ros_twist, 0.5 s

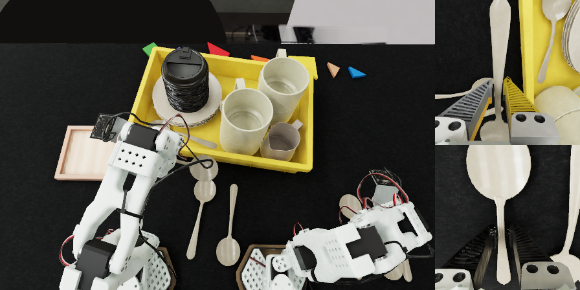R 52 -297 16, 2 0 -100, -6 -100 0, 6. L 176 60 118, 21 -6 -98, 93 -30 22, 6. Camera -14 -1 559, 42 -3 -91, -1 -100 3

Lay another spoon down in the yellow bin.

right_twist: {linear: {x: 0.000, y: 0.000, z: 0.000}, angular: {x: 0.00, y: 0.00, z: 0.00}}
right_gripper: {position: 0.000}
left_twist: {linear: {x: 0.156, y: 0.001, z: -0.081}, angular: {x: 0.07, y: 0.32, z: 0.29}}
left_gripper: {position: 0.000}
